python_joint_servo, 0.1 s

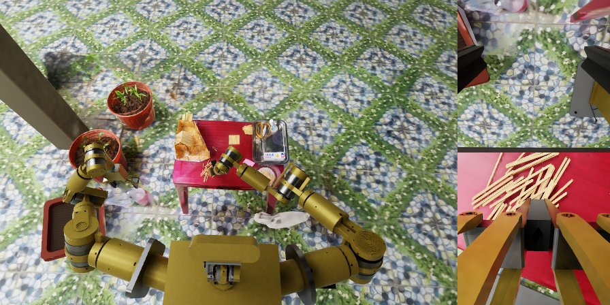R joints -27 110 47 -36 16 78 35, 488 75 22, 36 14 -92, 37 -93 0, 0. L joints 34 48 -63 -115 -78 136 -70, 345 495 120, 0 2 -100, 2 -100 -2, 91. Camera -87 -4 1323, 47 0 -88, 3 -100 2
right.servo_j([-0.475, 1.926, 0.824, -0.623, 0.273, 1.356, 0.619])
right.gripper.move(0.000)
left.servo_j([0.593, 0.845, -1.098, -2.002, -1.353, 2.372, -1.224])
left.gripper.move(0.091)

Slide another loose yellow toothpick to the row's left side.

right.servo_j([-0.459, 1.929, 0.845, -0.585, 0.279, 1.351, 0.594])
